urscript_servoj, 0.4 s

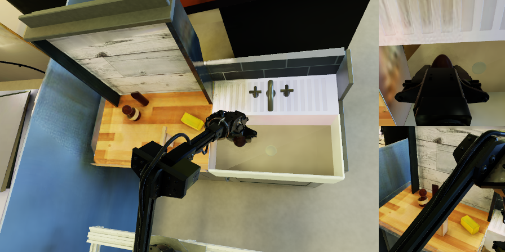R joints -21 51 0 0 38 -22, 351 -142 55, 0 0 -100, -1 -100 0, 40. Camera 161 -243 792, 27 33 -91, 14 -94 -30
servoj([-0.3750, 0.8837, 0.0037, 0.0025, 0.6645, -0.3754])
rq_move(72)

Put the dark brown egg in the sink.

servoj([-0.3807, 0.9470, -0.0306, 0.0012, 0.6196, -0.3569])
rq_move(255)
